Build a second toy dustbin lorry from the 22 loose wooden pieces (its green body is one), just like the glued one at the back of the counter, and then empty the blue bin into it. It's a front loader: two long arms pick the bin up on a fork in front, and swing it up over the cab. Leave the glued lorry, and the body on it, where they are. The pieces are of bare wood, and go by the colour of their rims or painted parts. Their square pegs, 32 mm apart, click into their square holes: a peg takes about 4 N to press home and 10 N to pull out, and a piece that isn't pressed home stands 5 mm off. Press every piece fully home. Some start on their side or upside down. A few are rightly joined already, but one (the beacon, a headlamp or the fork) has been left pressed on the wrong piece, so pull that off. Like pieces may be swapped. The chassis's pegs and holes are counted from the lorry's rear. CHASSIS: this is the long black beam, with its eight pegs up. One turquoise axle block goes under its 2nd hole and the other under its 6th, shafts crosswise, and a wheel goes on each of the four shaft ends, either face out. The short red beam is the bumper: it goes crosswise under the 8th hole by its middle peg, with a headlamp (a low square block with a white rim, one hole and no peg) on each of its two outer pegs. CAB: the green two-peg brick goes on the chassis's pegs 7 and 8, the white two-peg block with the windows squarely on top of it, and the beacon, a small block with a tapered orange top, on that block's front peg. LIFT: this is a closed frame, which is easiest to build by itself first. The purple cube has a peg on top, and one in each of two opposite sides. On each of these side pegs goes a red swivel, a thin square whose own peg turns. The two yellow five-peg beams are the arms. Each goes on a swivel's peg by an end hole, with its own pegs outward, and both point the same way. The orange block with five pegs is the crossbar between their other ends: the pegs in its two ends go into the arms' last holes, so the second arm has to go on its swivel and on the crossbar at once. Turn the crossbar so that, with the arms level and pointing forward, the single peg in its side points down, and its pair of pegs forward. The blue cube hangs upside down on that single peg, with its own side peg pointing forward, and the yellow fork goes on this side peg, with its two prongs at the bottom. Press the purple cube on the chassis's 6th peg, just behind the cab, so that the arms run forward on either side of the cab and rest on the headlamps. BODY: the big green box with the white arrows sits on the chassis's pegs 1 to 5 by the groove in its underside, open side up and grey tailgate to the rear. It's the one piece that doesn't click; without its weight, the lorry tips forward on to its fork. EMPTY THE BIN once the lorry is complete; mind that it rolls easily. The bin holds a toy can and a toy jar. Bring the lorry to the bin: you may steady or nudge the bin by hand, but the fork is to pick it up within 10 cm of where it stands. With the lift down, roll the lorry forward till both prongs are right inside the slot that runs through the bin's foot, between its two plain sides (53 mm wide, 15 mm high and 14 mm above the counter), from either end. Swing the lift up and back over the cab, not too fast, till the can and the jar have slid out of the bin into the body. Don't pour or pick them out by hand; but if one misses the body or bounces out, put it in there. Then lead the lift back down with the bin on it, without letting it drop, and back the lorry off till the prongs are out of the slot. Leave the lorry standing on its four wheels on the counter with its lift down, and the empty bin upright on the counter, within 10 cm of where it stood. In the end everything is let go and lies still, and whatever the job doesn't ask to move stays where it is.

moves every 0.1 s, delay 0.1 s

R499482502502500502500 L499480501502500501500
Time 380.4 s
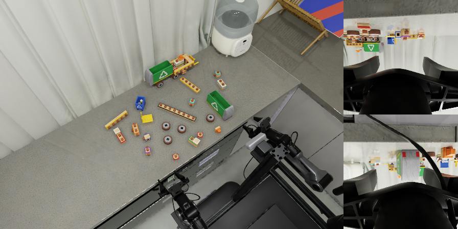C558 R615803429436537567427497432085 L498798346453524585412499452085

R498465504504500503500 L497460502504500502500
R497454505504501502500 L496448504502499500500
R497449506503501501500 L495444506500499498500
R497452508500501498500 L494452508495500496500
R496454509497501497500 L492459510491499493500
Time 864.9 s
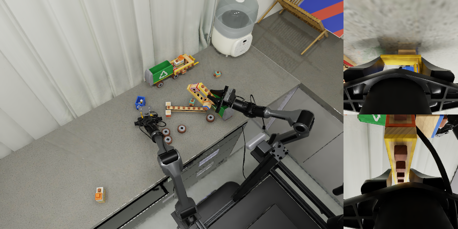C558 R553758447408502539461511409031 L465816442484571569402500478065

R494502500492502499490 L499487500
R488505500484503499490 L500474499
R483506499481503499490 L494462496501499501490
R480506498482502499490 L488454493502497501490
R478509498483501498490 L484450492502496502490
R483508499489500498490 L488464493501497501490
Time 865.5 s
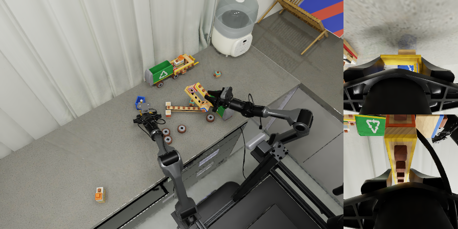C558 R548760447410512542457491410031 L463804441484571568403501476065

R483507499489500498490 L484468491501497501490
R480507498488499498490 L481468488500496501490
R477507497486499498490 L476463486500496501490
R482506496489499499490 L480467489501496502490
R482506496489499499490 L479467488501496502490
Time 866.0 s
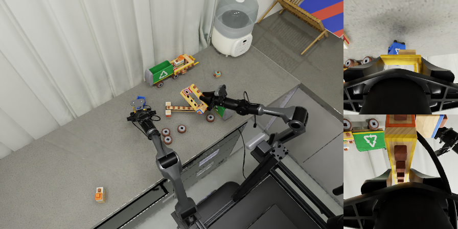C558 R542763447411522540456477413031 L455793437480572567404500471065

R480506496488499499490 L477468487501495501490
R478506496486499498490 L474465484501494501490
R484504496489499499490 L480475488501495501490
R484504495490499499490 L489487493500497501490
R483504495489499499490 L496496498
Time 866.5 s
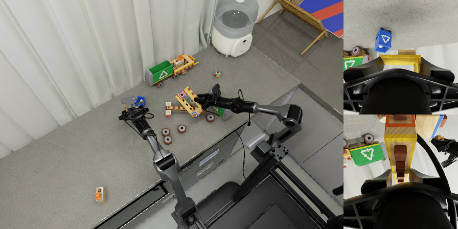C558 R535767446411530536455465418031 L447782433475571566406500465065

R478506494486499499490
R475508493483498499490
R471509492479497499490
R468510491477496499490
R467510490476495500490
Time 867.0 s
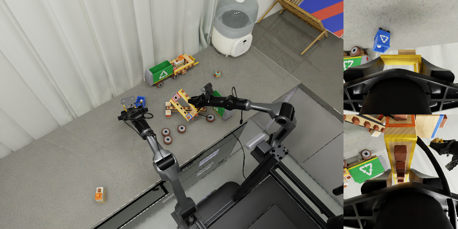C558 R525771444412539527455446429031 L447782433475571566406500465065

R468510490476495500490
R470509489476494500490
R470508486475493501490
R471506485474491502490
R471504483473490503490
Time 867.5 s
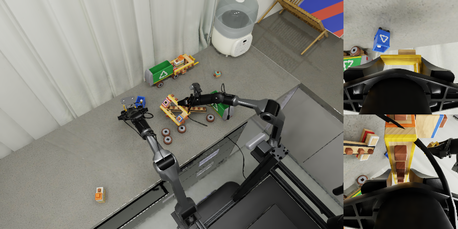C558 R511779444411545510457426449031 L447782433475571566406499465065

R472501481474489504490
R473498479474488505490
R476495476475486507490
R480491475476486508490
R486486475480487507490
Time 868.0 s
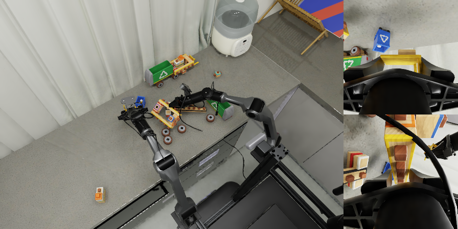C558 R499786444409542492462412472031 L447782433475571566406499465065

R489481474483486508490
R491478474484486508490
R493476473485486509490
R495475473485486509490
R498472472488487508490
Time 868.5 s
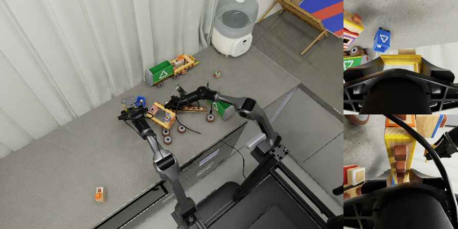C558 R494791444408536482467407485031 L447782433475571566406499465065

R499469472486486510490
R498468470482484512490
R498467470481483513490
R502466471486485511490
R505463471491486509490
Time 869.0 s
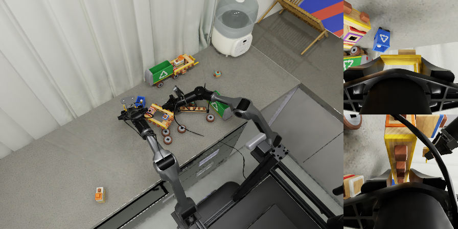C558 R491794444408528474471404498031 L447782433475571566406499465065

R506460471494487509490
R507458471494487509490
R507460471494488509490
R507460471494488508490
R507464473495488508490
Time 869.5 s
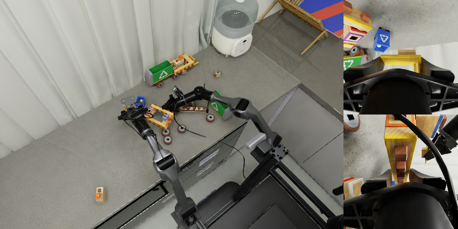C558 R490791443407525472474403500031 L447782433475571566406499465065

R507471476497489506490
R506482481497491504490
R505493486498494501490
R503499491499496500490
R502502495
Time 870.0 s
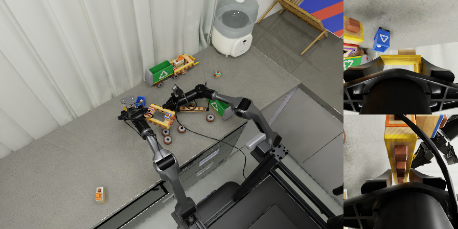C558 R492783438409519464480402500031 L447782433475571566406499465065

R501503497
R500503498
R500503499
R500503499
R500503499
R500503500
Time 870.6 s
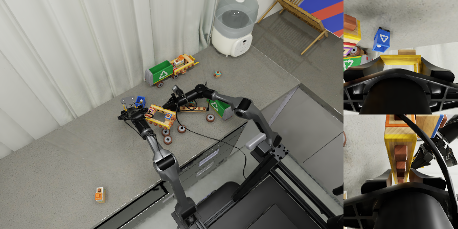C558 R492783437409519463479402500031 L447782433475571566406499465065

hold
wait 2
L510487487501502506490
L519475474502504512490
L527470469503507516490
L530470471504509518490
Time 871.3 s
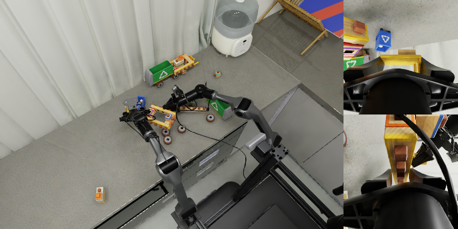C558 R492783437409519463479402500031 L452776427471567568406492467065

L526479478503509515490
L527487480502509515490
L530491481502510516490
L524496485501508514490
L525496486502510515490
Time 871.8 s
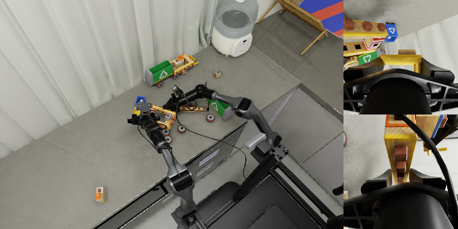C558 R492783437409519463479402500031 L465766417467555576406472480065

L528497486503511517490
L522500490501509513490
L525500491502510514490
L529501490503511516490
L534503488504514518490
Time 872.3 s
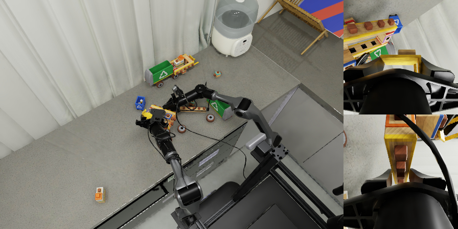C558 R492783437409519463479402500031 L476762411468545583411457490065

L536503489505515519490
L536504491506515520490
L536506493506515518490
L536508495506515517490
L536510496506515518490
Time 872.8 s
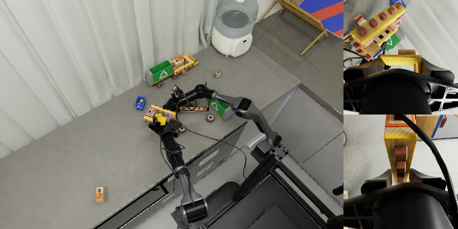C558 R492783437409519463479402500031 L494758404479527594427432503065

L536513498506516517490
L536515500506516517490
L536520504505516516490
L533523507504515515490
L523521507502511511490
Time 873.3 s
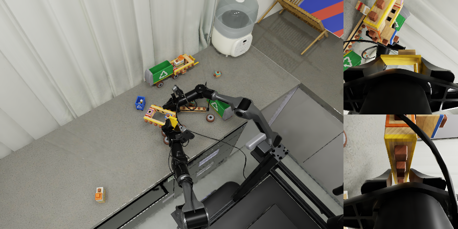C558 R492783437409519463479402500031 L507760403493514599445417508065

L514524511500508507490
L508528515497506504490
L505531517496505503490
L503531515496504502490
L501529513496503501490
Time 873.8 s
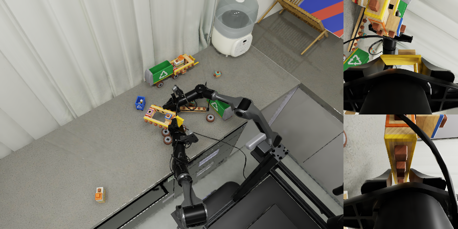C558 R492783437409519463479402500031 L512763405502511599455411510065

L499527511496502501490
L499526511496502501490
L499526511496502501490
L499526510496502500490
L498523508496501499490
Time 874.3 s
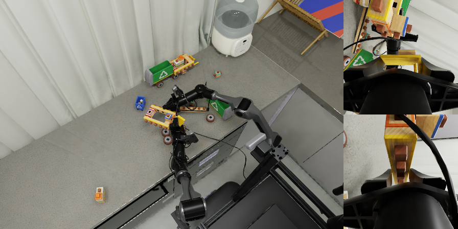C558 R492783437409519463479402500031 L513766408506511599459410512065

L497521506496500498490
L497519505496499498490
L496519505496499498490
L496519505496499497490
L496519505496499497490
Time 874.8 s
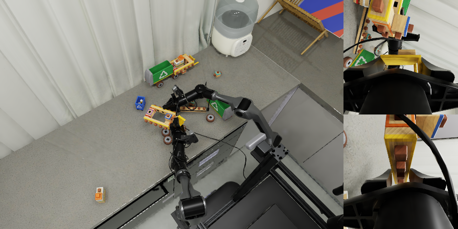C558 R492783437409519463479402500031 L513767409506512599460409513065

L496515504497499497490
L497508502498499498490
L498503501
hold
hold
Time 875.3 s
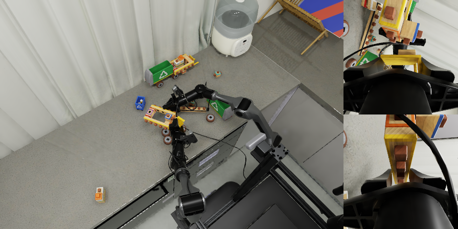C558 R492783437409519463479402500031 L512771409506515599458410516065

hold
hold
L497501502
L494502504500499499490
L493501505
L496499504501499501490
